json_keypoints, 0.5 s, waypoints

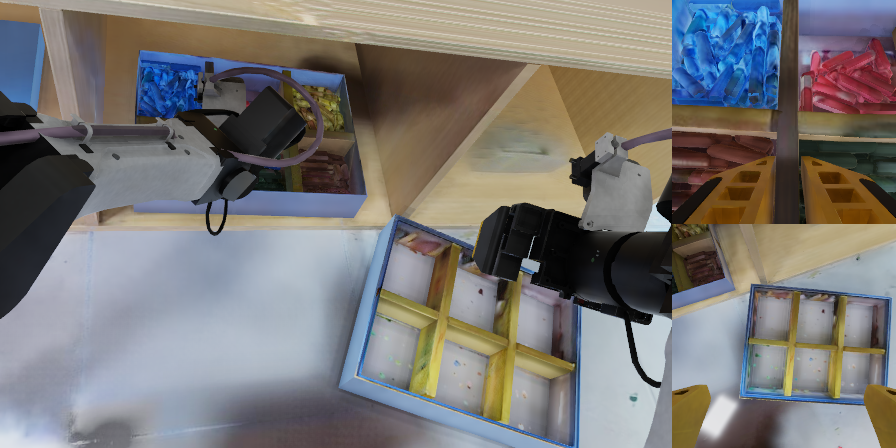R 277 -275 298, 48 -1 -87, 1 -100 2, 94. L 451 78 58, 66 25 -71, 35 -94 -1, 14. Camera 2 1 691, 52 -16 -84, 18 -94 29
{"right": {"points": [219.1, -273.7, 403.2, 276.6, -218.4, 296.9, 278.0, -332.4, 299.6]}, "left": {"points": [372.6, 48.2, 143.1, 457.3, 62.0, 57.5, 445.4, 94.1, 57.7]}}

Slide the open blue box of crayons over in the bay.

{"right": {"points": [219.1, -273.6, 403.3, 276.6, -218.4, 297.0, 278.0, -332.3, 299.7]}, "left": {"points": [374.8, 85.8, 152.5, 458.6, 118.1, 72.3, 450.5, 136.4, 73.6]}}
